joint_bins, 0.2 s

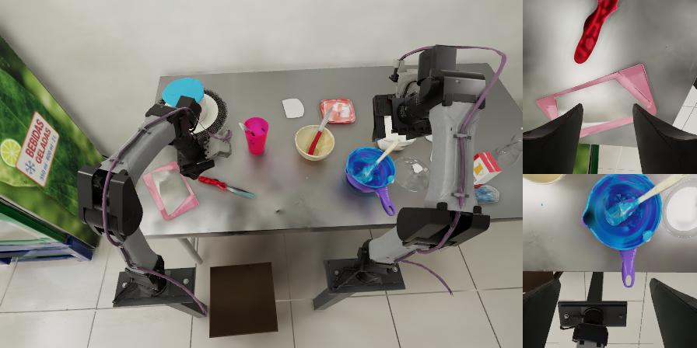R joints -10 86 111 -87 -5 -10, 278 -352 312, 47 0 -88, 1 -100 1, 87. L joints -19 100 87 -70 14 64, 310 191 137, 3 -26 -96, -99 -11 0, 48. Camera -169 12 890, 51 -3 -86, -6 -100 0

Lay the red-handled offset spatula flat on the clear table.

128 128 128 128 128 128 255 120 140 129 133 132 150 141
